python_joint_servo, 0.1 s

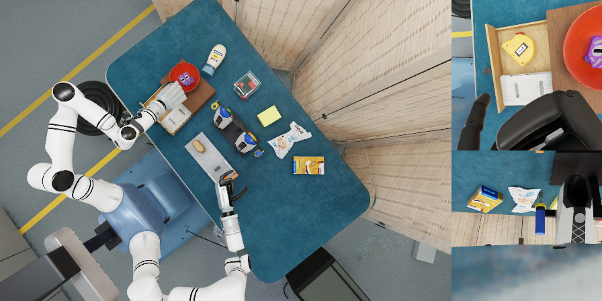R joints 66 -60 -24 -95 -100 76 -64, 422 -150 249, 75 -3 -66, -1 100 -5, 77, tips -32 57 140, -35 147 137, -30 80 72, -46 83 66, -64 89 60. L joints -51 -71 -50 -119 -25 86 122, 414 297 208, -20 15 -97, 98 0 -21, 87, tips 36 50 139, 38 152 135, 32 81 71, 49 85 65, 65 90 57. Camera 438 -59 1235, 2 3 -100, 78 -63 -1
right.servo_j([1.155, -1.049, -0.415, -1.655, -1.750, 1.324, -1.118])
right.gripper.move(0.077)
right.move_thumb(-0.032, 0.057, 0.140)
right.move_index(-0.035, 0.147, 0.137)
right.move_middle(-0.030, 0.080, 0.072)
right.move_ring(-0.046, 0.083, 0.066)
right.move_little(-0.064, 0.089, 0.060)
left.servo_j([-0.894, -1.238, -0.875, -2.084, -0.429, 1.503, 2.123])
left.gripper.move(0.087)
left.move_thumb(0.036, 0.050, 0.139)
left.move_index(0.038, 0.152, 0.135)
left.move_middle(0.032, 0.081, 0.071)
left.move_ring(0.049, 0.085, 0.065)
left.move_little(0.065, 0.090, 0.057)

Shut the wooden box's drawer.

right.servo_j([1.145, -1.034, -0.422, -1.666, -1.760, 1.337, -1.122])
right.gripper.move(0.084)
right.move_middle(-0.029, 0.080, 0.072)
left.servo_j([-0.841, -1.260, -0.761, -2.146, -0.215, 1.498, 2.118])
left.gripper.move(0.084)
